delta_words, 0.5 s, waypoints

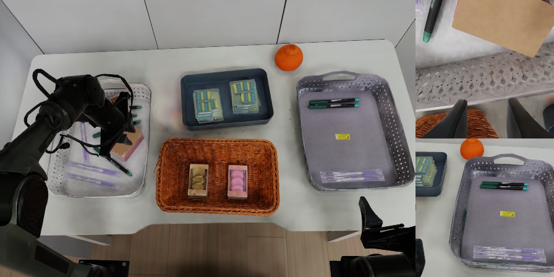R 300 583 123, -4 48 87, 100 -3 6, 100. L -244 733 330, 14 99 1, 22 -4 98, 27. Camera 864, -5 92 40, 100 6 0

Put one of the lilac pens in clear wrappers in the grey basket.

R right 0 L left 112 down 31 near 54 tipnear 6 cw 1 tipleft 6 close 1
